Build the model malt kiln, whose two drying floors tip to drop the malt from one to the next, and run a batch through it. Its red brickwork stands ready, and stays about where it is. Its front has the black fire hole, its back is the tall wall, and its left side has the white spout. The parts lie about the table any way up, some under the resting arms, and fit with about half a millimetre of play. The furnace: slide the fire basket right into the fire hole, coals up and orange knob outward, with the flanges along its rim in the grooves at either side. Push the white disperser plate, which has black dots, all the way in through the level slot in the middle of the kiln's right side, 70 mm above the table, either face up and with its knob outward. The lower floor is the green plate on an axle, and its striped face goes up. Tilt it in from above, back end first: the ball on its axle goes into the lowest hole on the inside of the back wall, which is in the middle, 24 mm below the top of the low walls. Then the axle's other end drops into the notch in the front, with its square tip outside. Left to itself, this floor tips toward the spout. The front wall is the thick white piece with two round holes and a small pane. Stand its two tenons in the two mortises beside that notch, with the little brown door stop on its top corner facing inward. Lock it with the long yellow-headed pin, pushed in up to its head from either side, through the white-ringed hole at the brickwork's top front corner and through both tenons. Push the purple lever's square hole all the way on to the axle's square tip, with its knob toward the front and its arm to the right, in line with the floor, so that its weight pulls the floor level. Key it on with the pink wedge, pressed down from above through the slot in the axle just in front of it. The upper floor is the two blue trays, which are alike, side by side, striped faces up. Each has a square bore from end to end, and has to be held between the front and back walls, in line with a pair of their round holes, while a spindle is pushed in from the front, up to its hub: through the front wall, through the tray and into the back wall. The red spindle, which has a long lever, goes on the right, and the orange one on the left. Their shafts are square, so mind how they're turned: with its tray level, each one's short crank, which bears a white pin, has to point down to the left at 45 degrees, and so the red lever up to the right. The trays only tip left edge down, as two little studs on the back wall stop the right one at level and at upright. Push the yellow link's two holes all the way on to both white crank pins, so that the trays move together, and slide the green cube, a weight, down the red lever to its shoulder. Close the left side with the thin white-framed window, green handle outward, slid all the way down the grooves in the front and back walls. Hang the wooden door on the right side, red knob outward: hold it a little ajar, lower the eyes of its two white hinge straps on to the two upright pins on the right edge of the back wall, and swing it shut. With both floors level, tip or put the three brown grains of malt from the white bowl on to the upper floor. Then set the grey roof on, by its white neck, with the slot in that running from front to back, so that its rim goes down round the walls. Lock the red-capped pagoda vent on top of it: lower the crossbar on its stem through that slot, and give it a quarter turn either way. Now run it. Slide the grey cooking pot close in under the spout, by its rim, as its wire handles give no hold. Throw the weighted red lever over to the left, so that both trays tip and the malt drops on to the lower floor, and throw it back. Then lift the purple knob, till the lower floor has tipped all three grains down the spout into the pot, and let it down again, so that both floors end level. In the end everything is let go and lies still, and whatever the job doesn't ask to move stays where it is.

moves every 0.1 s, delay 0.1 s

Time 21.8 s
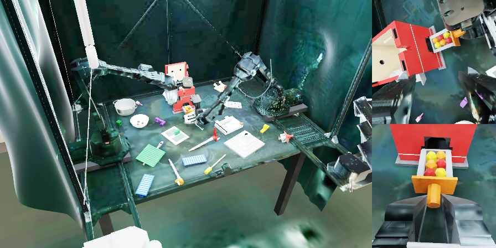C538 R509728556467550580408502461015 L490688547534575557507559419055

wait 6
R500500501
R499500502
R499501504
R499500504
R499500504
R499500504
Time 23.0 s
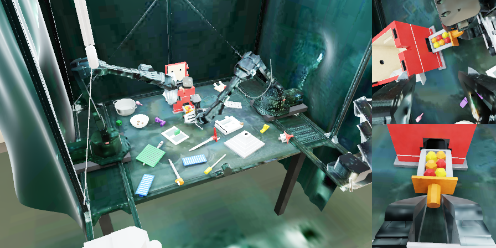C538 R509728557467550580408502461015 L490688547534575557507559419055

R497500506
R496500509
R497500509
R497501509
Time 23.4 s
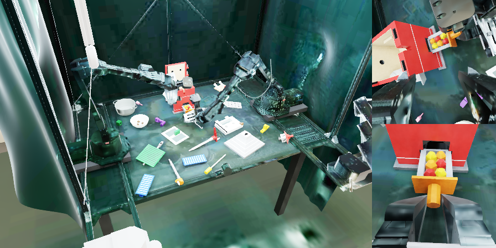C538 R508727559467550580408502461015 L490688547534575557507559419055

R497500508
R497500508
R497501508
R497501509
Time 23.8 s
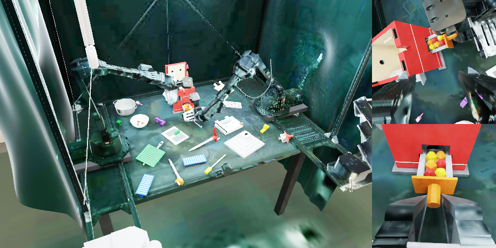C538 R507727561467550580408501461015 L490688547534575557507559419055

R497501508
R497500508
R497501508
R497500507
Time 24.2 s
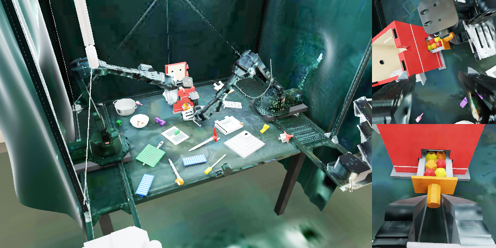C538 R506727564467550580408501461015 L490688547534575557507559419055

R497500508
R497501509
R497500508
R497501508
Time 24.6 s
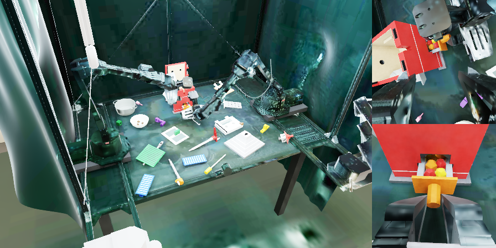C538 R505727566467550580408501461015 L490688547534575557507559419055

R497500508
R497501508
R497500508
R498501508
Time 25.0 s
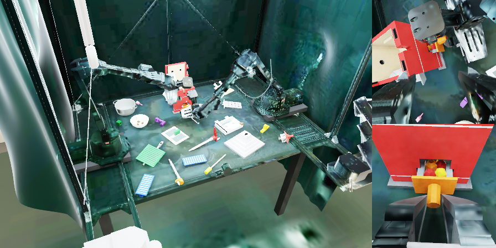C538 R504727568467550580408501461015 L490688547534575557507559419055

R498501507
R497501507
R497501509
R497501509
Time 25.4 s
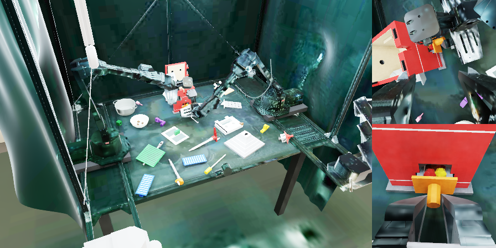C538 R503727571467550580408501461015 L490688547534575557507559419055

R497501507
R497501506
R498501505
R498501504
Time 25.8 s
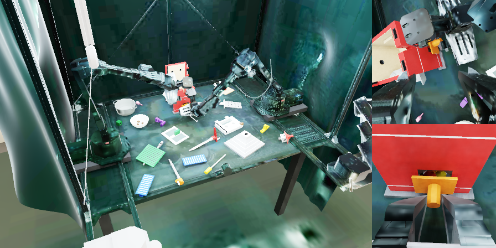C538 R502727573467550580408501461015 L490688547534575557507559419055

R499501503
R499501502
R499501502
R499501502
R499501502
R500501502
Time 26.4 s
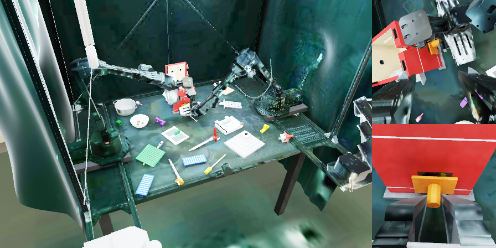C538 R502727573467550580408501461015 L490688547534575557507559419055

R500500500
hold
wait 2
R500501499500500500533
R499500499500500500533
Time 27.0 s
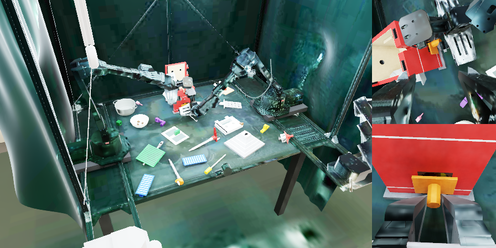C538 R502727573466550580408501461021 L490688547534575557507559419055

R499500499500500500525
R499500498500500501506
R499500497
R500501497
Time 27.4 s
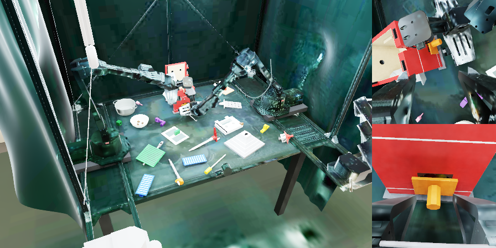C538 R502727573467550580408502461046 L490688547534575557507559419055

R503497491
R506493486
R511483479498498498500
R515474474497496497500
R519464486494492492500
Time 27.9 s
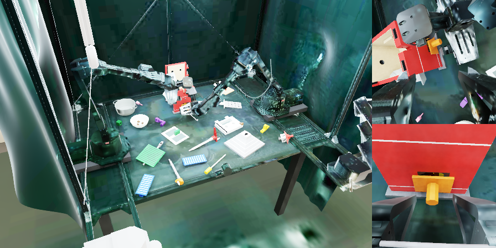C538 R505722569466551579408502460046 L490688547534575557507559419055

R523459498491489488500
R524458509489488486500
R525461515489489486500
R525471516489489485500
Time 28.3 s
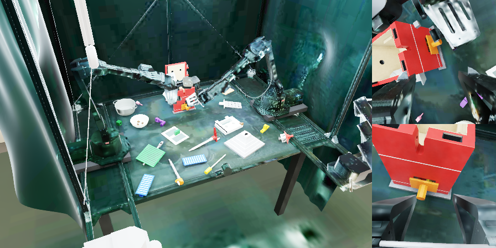C538 R512707570464565567417512445046 L490688547534575557507559419055

R525479514488489485500
R525490513488488485500
R525497512488488486500
R525503512488488486500
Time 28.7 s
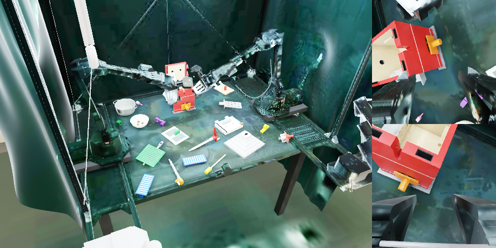C538 R521700575468579552431518430046 L490688547534575557507559419055

R524505512488489485500
R524506512488489485500
R524506511488489485500
R524506510488489485500
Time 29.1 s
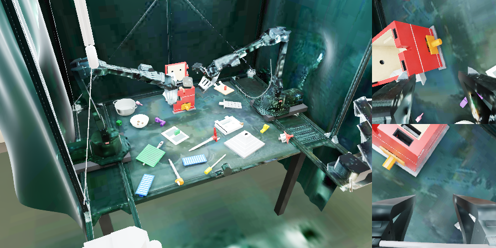C538 R529700579477590537447520418046 L490688547534575557507559419055

R524507510488489485500
R524508510488489485500
R524509510488489485500
R524515510487489485500
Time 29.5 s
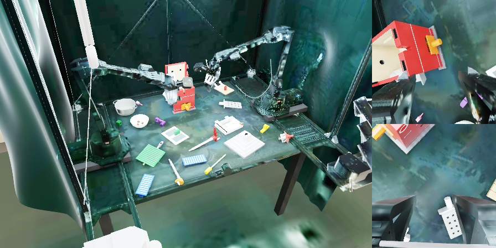C538 R537701584489597523465517408046 L490688547534575557507559419055

R524521510487489485500
R524528510488489484500
R524534510488489483500
R523535508488490485500
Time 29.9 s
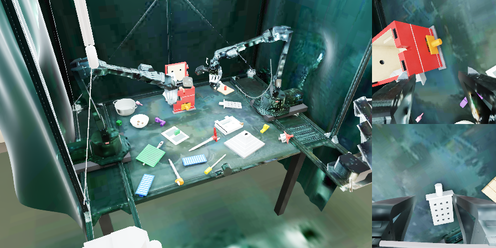C538 R546707589503600509484510402046 L490688547534575557507559419055

R520533507490493487500
R517528504492494489500
R512521501494496492500
R509520499496498495500
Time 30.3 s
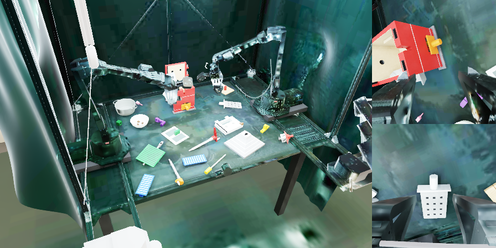C538 R551714591514599502493503400046 L490688547534575557507559419055

R506520498497500496500
R505520498497500497500
R505518498497500497500
R505517497498501497500
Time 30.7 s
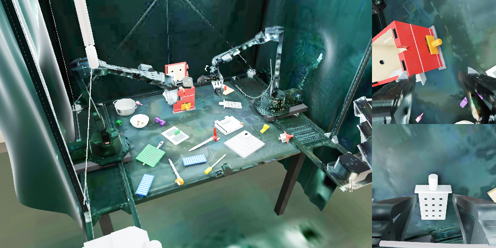C538 R552718592516599501495501400046 L490688547534575557507559419055

R505516497498501498500
R505516497
R504515498498501498500
R504513498498500497500
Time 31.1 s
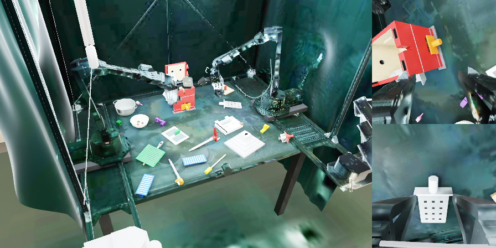C538 R553721592516599500495501400046 L490688547534575557507559419055

R504510498498500497500
R504509498498501498500
R504508498
R503508497
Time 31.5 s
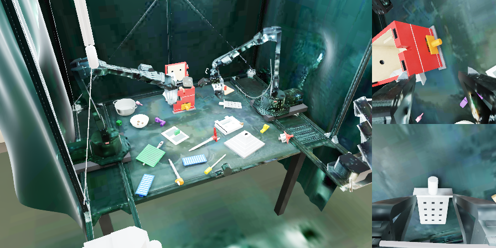C538 R553722592516599500495501400046 L490688547534575557507559419055

R503507497
R502506498
R501503499
hold
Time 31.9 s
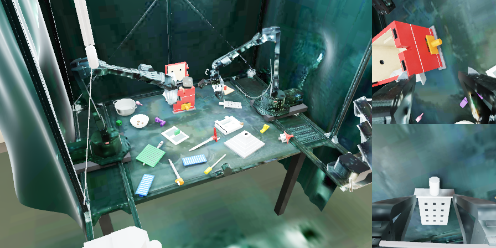C538 R554723591518598499494500400046 L490688547534575557507559419055

hold
hold
R501503500500500499491
R502506500500500500491
R502506500500500500495
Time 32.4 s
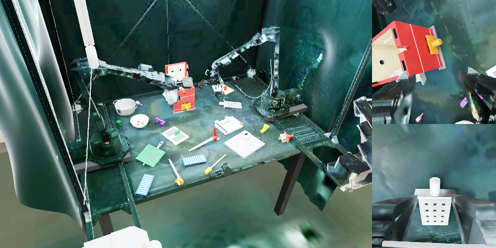C538 R554724591518598498494499400038 L490688547534575557507559419055

R501506500
R502508500
R502507500
R501506500
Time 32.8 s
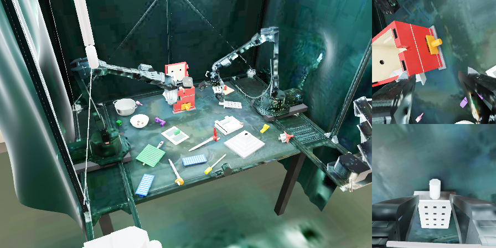C538 R554727591518598498494499400038 L490688547534575557507559419055

R502507500
R502506500
R502507500
R502508501
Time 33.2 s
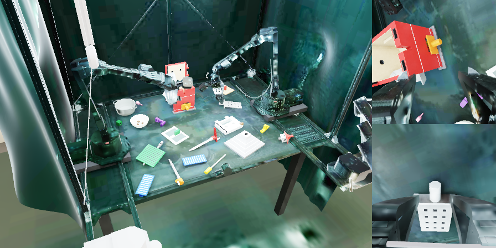C538 R555729591518598498494499400038 L490688547534575557507559419055

R502508501
R502508500
R502508500
R502509500
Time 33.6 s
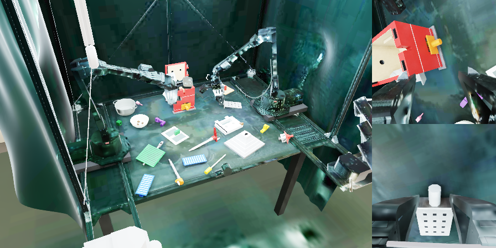C538 R555732591518598498494499400038 L490688547534575557507559419055

R502506500
R502503500
hold
hold
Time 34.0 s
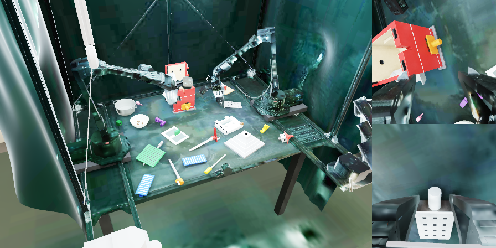C538 R556733591518598498494499400038 L490688547534575557507559419055

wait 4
R500500500501499499462
R500500500501499499462
R499499499500500500477
R499500499500500500486
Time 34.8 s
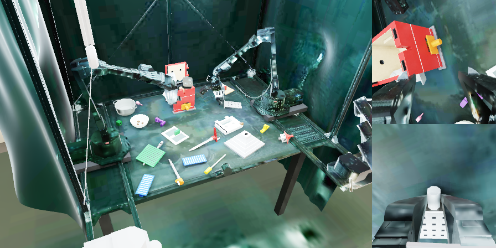C538 R556733591519598499494500400015 L490688547534575557507559419055

R499500499500500500486
R499500499500500500486
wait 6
R499490500
R499480500
R495475499501506501490
R491475498502512503490
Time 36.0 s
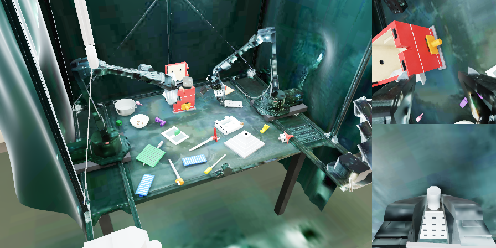C538 R557730591521598498492500400015 L490688547534575557507559419055

R489482496502518504490
R488488496502520505490
R487492496501521504490
R486492496501521505490
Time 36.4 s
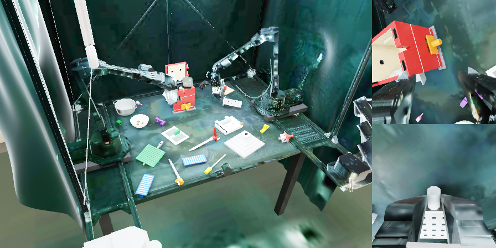C538 R554727589518598496467502405015 L490688547534575557507559419055

R487493496501521504490
R487494496501521504490
R487494496501521504490
R487494497501521503490
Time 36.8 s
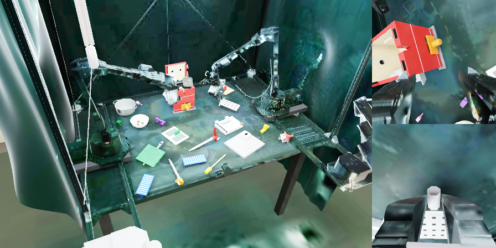C538 R551726588515599493443503418015 L490688547534575557507559419055

R487494497501521503490
R487495497501521503490
R488495497500522503490
R487495497500522502490
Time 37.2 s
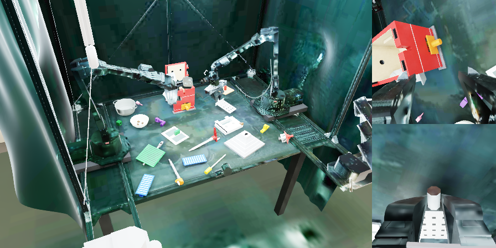C538 R548725586511599490423503437015 L490688547534575557507559419055

R488495497500521502490
R487495497500521502490
R488495497499521502490
R488496497499522502490
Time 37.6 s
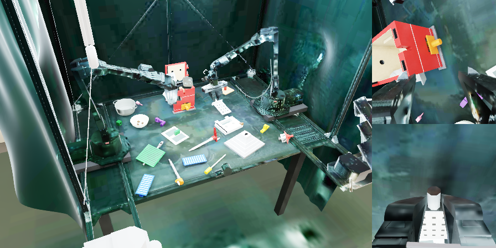C538 R545724585508599487408502461015 L490688547534575557507559419055

R488495497499522501490
R488496498499522501490
R488495498499521501490
R488495497499521501490
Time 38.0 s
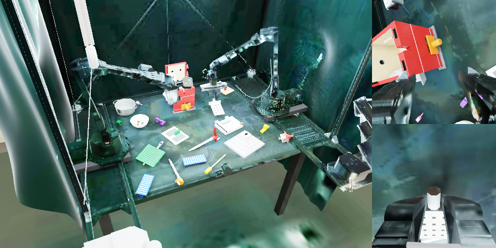C538 R542724584505599484401503488015 L490688547534575557507559419055

R488498497499521501490
R487499497498521501490
R490505498499513501490
R493507500499506502490
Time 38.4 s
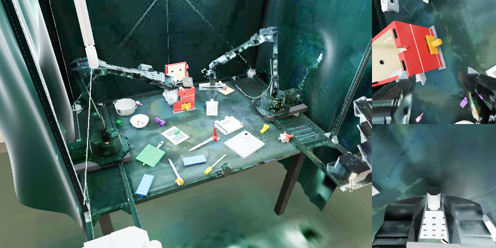C538 R539725583501598482401504512015 L490688547534575557507559419055

R496508500
R498507500
R500508500
R502508500500501500490
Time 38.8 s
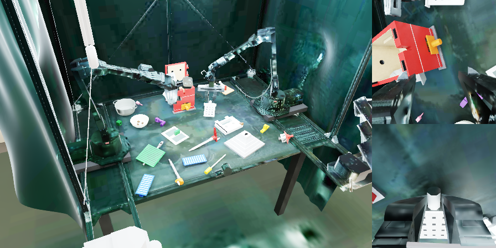C538 R537727583499598482401502515015 L490688547534575557507559419055

R503509500
R503507500
R503505499
R503502499
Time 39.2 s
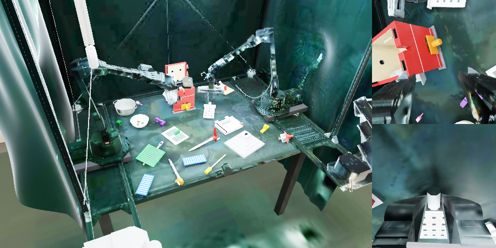C538 R537730583499598482401502516015 L490688547534575557507559419055

R503501499
R503500499
R502500500
R503501499
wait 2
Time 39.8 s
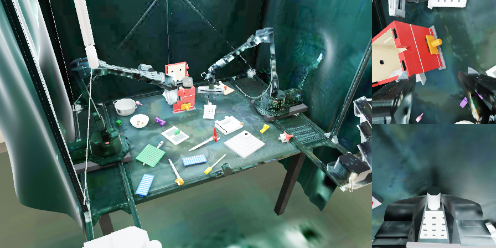C538 R537730583499598482401502516015 L490688547534575557507559419055

hold
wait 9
R499502501499500500490
R499505502498501501490
R499506502
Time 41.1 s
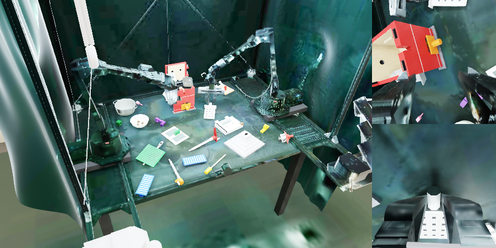C538 R537730582499598481401501514015 L490688547534575557507559419055

R500508503
R501510503
R502512503
R502512503
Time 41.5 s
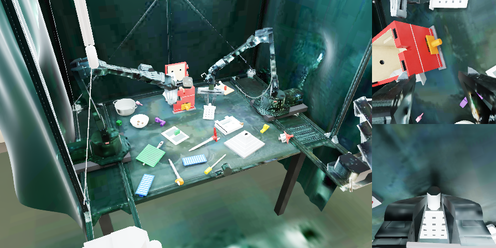C538 R537732582497598480401500515015 L490688547534575557507559419055

R502509503
R502506502
R503505502
R502505502
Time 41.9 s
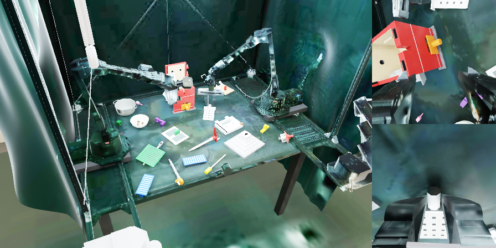C538 R537733582497598480401500515015 L490688547534575557507559419055

R502505503
R502504503
R501503502
R500500500500500500490
R500500500
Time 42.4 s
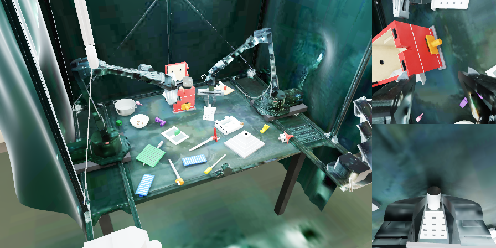C538 R537733582497598480401501516015 L490688547534575557507559419055

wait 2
R501501500500500500523
R501501500500500500523
R500500500500500500518
hold
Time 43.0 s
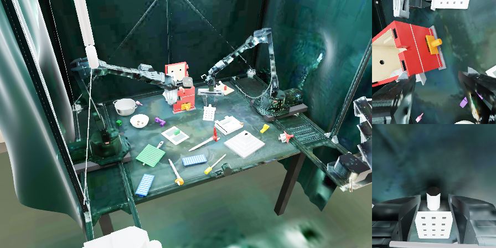C538 R537733582497598480401500516037 L490688547534575557507559419055

hold
hold
R500493502
R501486503
R500475507499500500500
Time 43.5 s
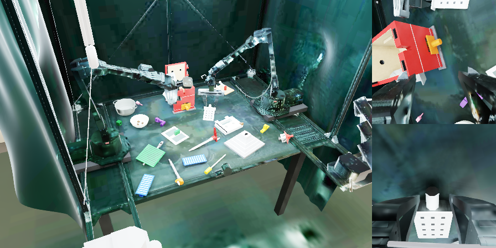C538 R538733582499598479401502515037 L490688547534575557507559419055

R498467508497500501500
R496474510491501502500
R494483510487501503500
R494490508488502503500
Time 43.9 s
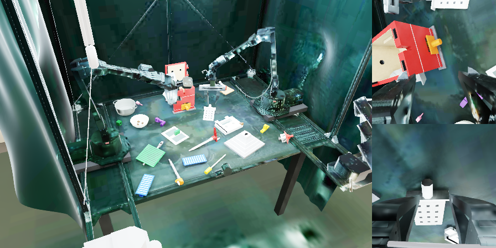C538 R539725585500595470401504514037 L490688547534575557507559419055

R494494506489501503500
R494496504489501504500
R494497504492501503500
R494497504497501502500
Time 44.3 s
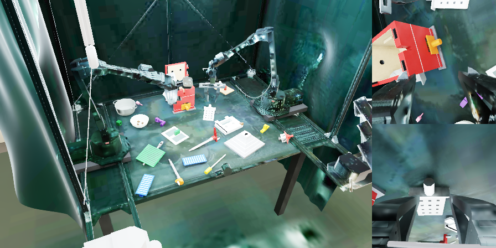C538 R539725587497591458401504515037 L490688547534575557507559419055

R494497501
R494497500
R495497500
R494497500
R496498500
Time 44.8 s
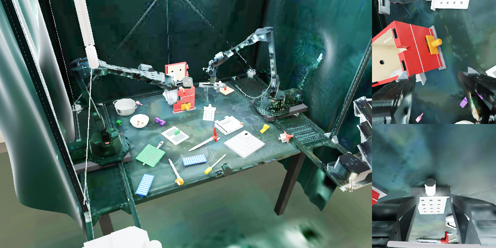C538 R538724587496591458401503515037 L490688547534575557507559419055

R497499500
hold
hold
hold
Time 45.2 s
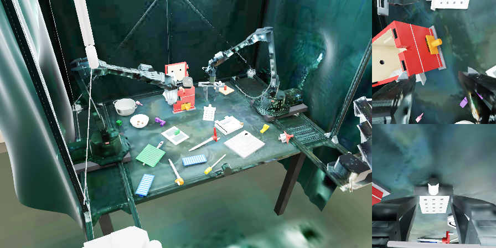C538 R538724587496591458401502515037 L490688547534575557507559419055

hold
R500503498
R500505496
R499505496
R500507494
R501508494
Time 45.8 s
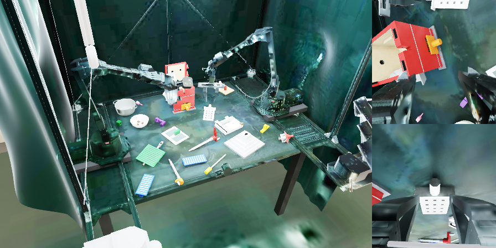C538 R537725586495591458401502516037 L490688547534575557507559419055

R502507495
R503508494
R504509494
R505509494
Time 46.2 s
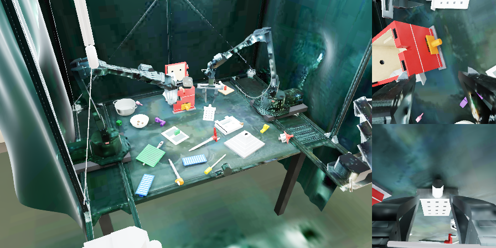C538 R536727585494591458401501516037 L490688547534575557507559419055

R505509494
R505509493
R504510494
R505511493
